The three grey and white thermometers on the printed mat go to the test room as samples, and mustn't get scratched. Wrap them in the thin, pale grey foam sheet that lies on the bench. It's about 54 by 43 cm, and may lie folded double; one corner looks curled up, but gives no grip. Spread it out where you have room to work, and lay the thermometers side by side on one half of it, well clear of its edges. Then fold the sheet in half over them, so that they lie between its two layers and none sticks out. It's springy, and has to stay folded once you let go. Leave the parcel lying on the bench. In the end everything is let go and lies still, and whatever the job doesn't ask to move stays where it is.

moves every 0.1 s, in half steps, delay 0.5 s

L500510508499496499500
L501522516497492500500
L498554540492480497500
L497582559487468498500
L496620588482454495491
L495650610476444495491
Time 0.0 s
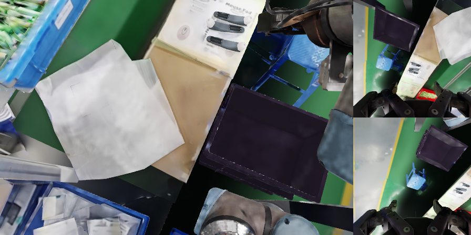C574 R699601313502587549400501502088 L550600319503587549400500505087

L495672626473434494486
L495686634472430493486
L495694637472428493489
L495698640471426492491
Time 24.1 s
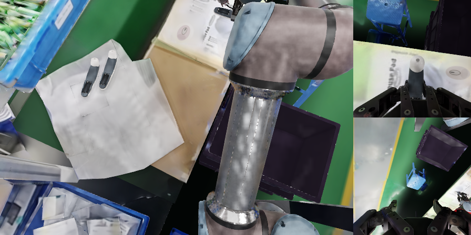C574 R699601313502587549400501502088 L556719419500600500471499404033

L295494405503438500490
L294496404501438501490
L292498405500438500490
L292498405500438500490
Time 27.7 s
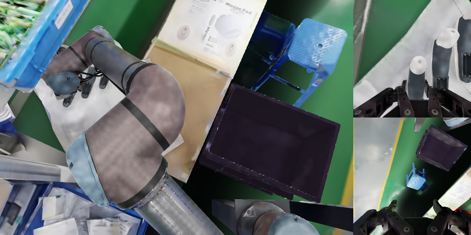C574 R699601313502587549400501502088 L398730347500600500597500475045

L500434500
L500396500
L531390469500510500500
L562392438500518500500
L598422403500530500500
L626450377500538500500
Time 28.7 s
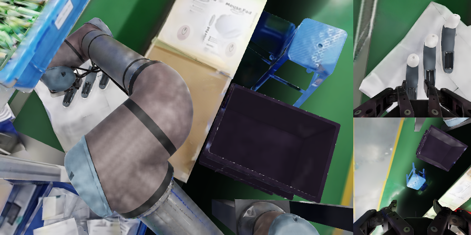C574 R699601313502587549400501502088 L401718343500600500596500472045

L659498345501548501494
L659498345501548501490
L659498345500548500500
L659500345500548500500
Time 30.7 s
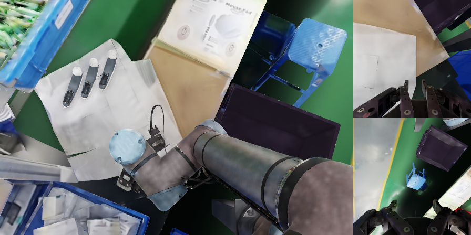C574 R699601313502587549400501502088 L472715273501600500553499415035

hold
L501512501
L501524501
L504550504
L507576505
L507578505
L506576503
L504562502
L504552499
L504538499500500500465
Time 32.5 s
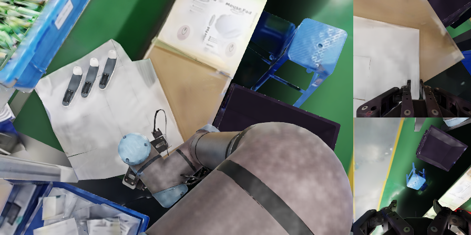C574 R699601313502587549400501502088 L473729275500600500552501415017

hold
hold
hold
hold
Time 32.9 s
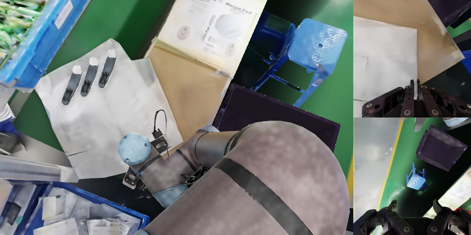C574 R699601313502587549400501502088 L473729275500600500552500415008

L500486500
L500470503499500501492
L497434511497502506492
L494402517495502507492
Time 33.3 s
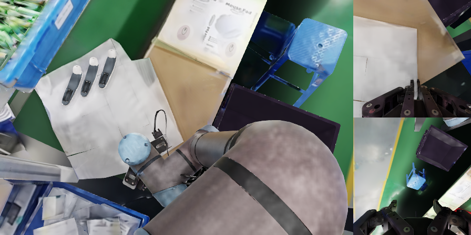C574 R699601313502587549400501502088 L473729275500600500552500415008

L484364536499504514492
L475336553506506519492
L465322575524510529492
L457316593538514539492
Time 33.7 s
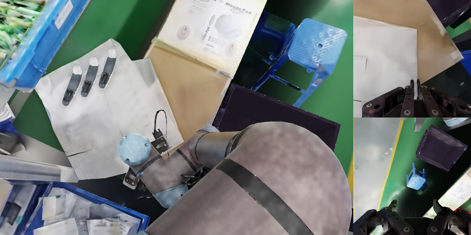C574 R699601313502587549400501502088 L474728275500600500552500415008

L449320611552518545492
L443326628562520547492
L435342643566522546492
L432356657570524542492
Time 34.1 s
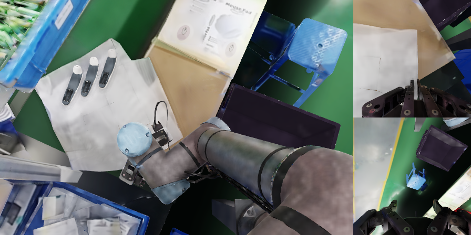C574 R699601313502587549400501502088 L472714278496600500551502414008

L427374669570524539492
L422388679571526536492
L416416684562524530492
L413438690556522522492
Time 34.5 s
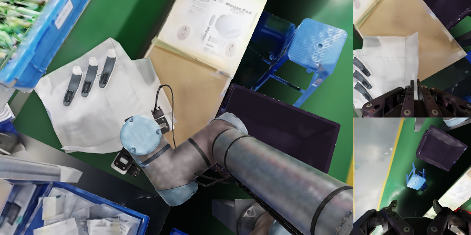C574 R699601313502587549400501502088 L466694291480596519543526413008

L412464694547520516492
L411484697543518512492
L410510695528516504492
L412530694516512496492
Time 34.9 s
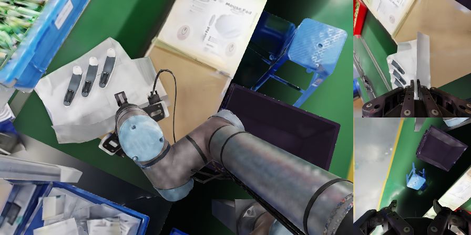C574 R699601313502587549400501502088 L458678311468582548528556422008

L413550690503510492492
L415566686495508488492
L421590677482506484492
L427608669471504480492
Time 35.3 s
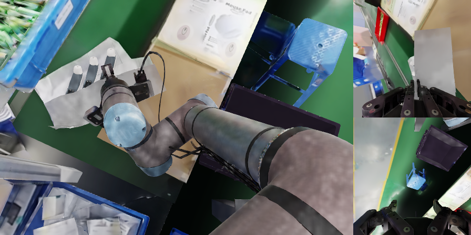C574 R699601313502587549400501502088 L448673334468567567516573434008

L433626655456502475492
L437640644443502470492
L446640625424500467492
L454636607404500463492
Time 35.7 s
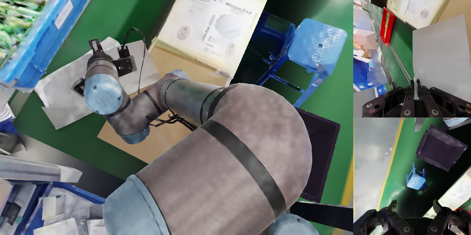C574 R699601313502587549400501502088 L437678357472565570515575436008

L463626585400500464492
L471612569398500465492
L478590550414500470492
L484572536429500475492
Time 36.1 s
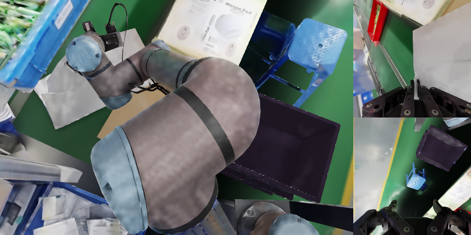C574 R699601313502587549400501502088 L428692376480578559521562425008

L492550521450500483528
L498530510469502490528
L498516504483502496528
L500508503493500498528
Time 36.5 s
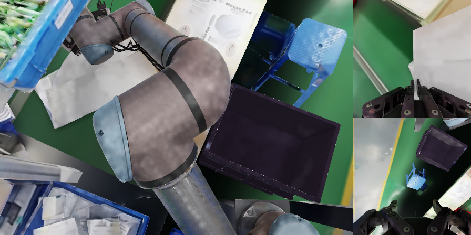C574 R699601313502587549400501502088 L423708388493596526528527408008

L499502501497500500519
L499500501497500500505
hold
hold
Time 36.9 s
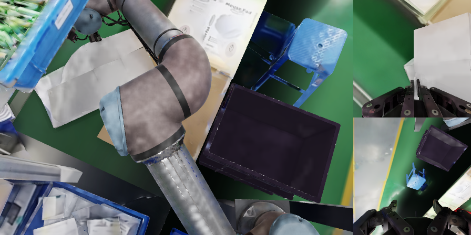C574 R699601313502587549400501502088 L422715392501600503529502404012

hold
hold
hold
hold
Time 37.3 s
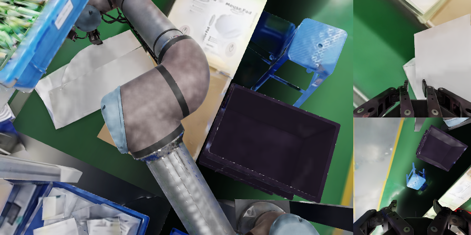C574 R699601313502587549400501502088 L422716392502600500528500404036

hold
L499488501
L500476503
L522456518
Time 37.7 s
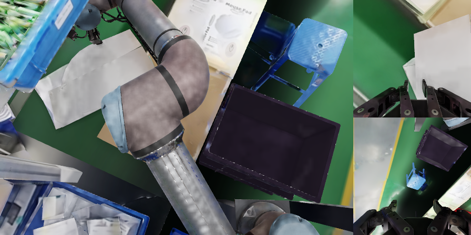C574 R699601313502587549400501502088 L422716392502600499528499404036

L547438533
L594442555
L633456571
L668472572
L691482570
L705486546
L711488524
L713488487
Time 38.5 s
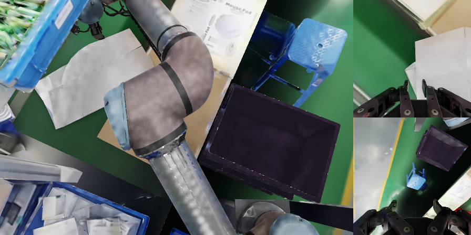C574 R699601313502587549400501502088 L427711395502600499528499404036

L711488459
L707486433
L701484415
L696474403
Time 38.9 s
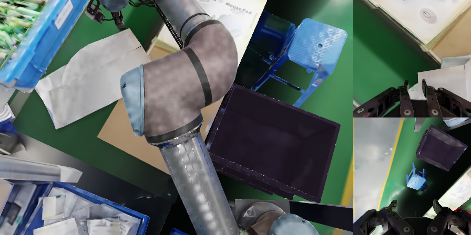C574 R699601313502587549400501502088 L448709403502600499528499404036

L693464397
L689448396
L685436394
L669430403
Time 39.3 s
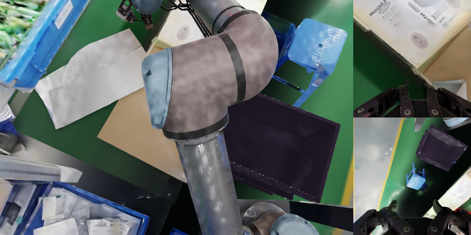C574 R699601313502587549400501502088 L474708400502600499528499404036

L653428410
L619438429
L592450446
L560466465
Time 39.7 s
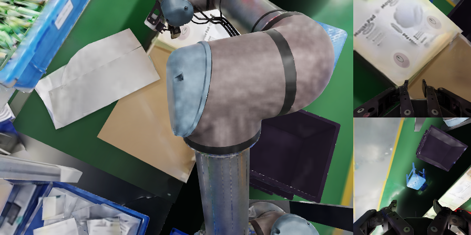C574 R699601313502587549400501502088 L497704388502600499528499404036

L535478479
L519488488
L509492495
L504494499
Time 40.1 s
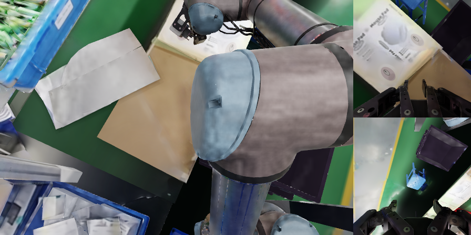C574 R699601313502587549400501502088 L516696378502600499528499404036

L503496500
hold
hold
hold
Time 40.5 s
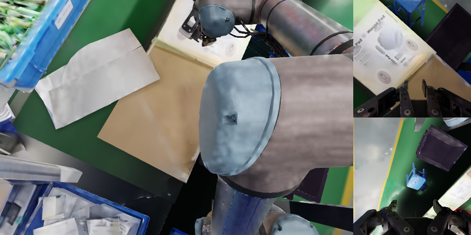C574 R699601313502587549400501502088 L521694374502600499528499404036

hold
hold
hold
hold
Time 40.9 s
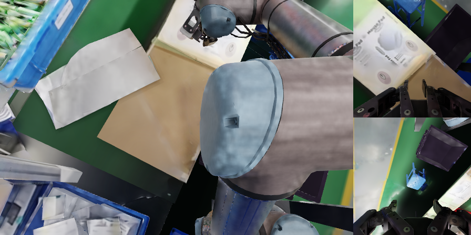C574 R699601313502587549400501502088 L522693374502600500528499404036

hold
hold
hold
hold
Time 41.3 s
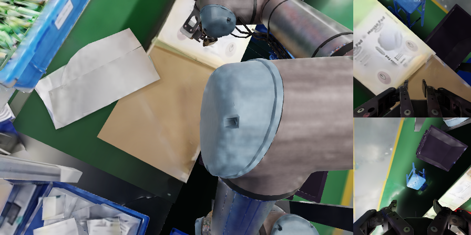C574 R699601313502587549400501502088 L522693374502600500528499404036

hold
hold
hold
hold
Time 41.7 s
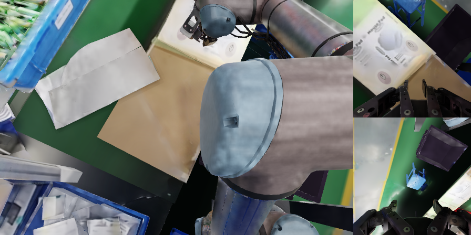C574 R699601313502587549400501502088 L522693374502600500528499404036

done
